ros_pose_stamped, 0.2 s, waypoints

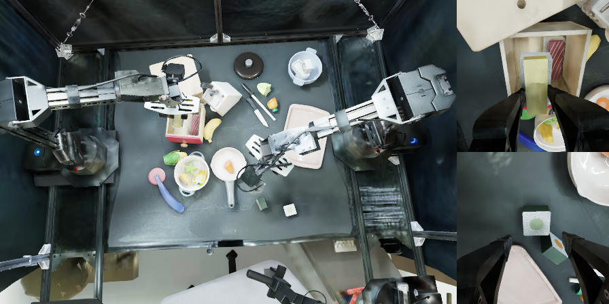R -56 -134 63, 0 1 -100, 69 72 1, 55. L 89 142 135, 8 0 -100, -14 -99 -1, 25. Camera -235 -3 981, 23 -1 -97, -6 -100 -1
right_pose: {position: {x: -0.0559, y: -0.1335, z: 0.0629}, orientation: {x: 0.373, y: 0.928, z: 0.003, w: 0.001}}
right_gripper: {position: 0.0548}
left_pose: {position: {x: 0.0890, y: 0.1422, z: 0.1349}, orientation: {x: -0.997, y: 0.070, z: -0.040, w: 0.003}}
left_gripper: {position: 0.0249}

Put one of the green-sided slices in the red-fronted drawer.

right_pose: {position: {x: -0.0573, y: -0.1335, z: 0.0610}, orientation: {x: 0.372, y: 0.928, z: 0.001, w: 0.001}}
right_gripper: {position: 0.0546}
left_pose: {position: {x: 0.0890, y: 0.1422, z: 0.1349}, orientation: {x: -0.997, y: 0.071, z: -0.040, w: 0.003}}
left_gripper: {position: 0.0000}
